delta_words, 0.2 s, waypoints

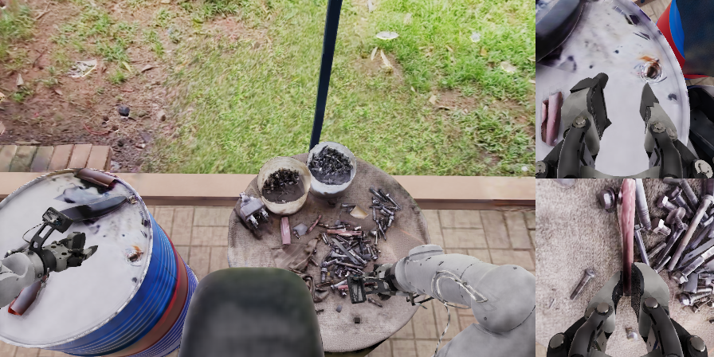R 265 1112 246, -36 93 7, -13 -13 98, 8. L -488 1020 329, 43 71 55, 86 -14 -49, 30. Camera 1136, -1 89 46, 100 1 0

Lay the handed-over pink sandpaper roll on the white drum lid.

R right 1 up 28 tipaway 0 close 8 L right 65 up 12 tipnear 7 tipright 2 close 1
